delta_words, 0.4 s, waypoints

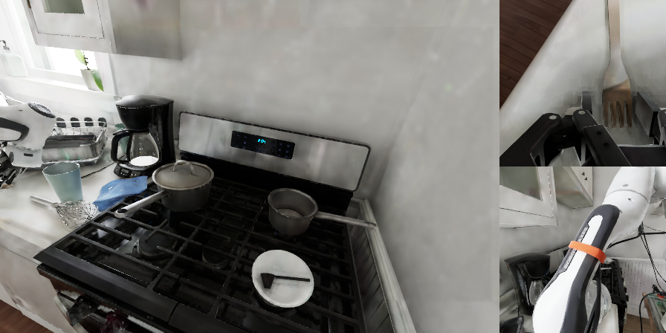R -831 467 611, -58 81 -10, -14 2 99, 44. Camera 480, 5 44 90, 99 -11 0

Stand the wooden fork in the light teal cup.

R left 5 down 7 away 4 tipaway 1 tipright 1
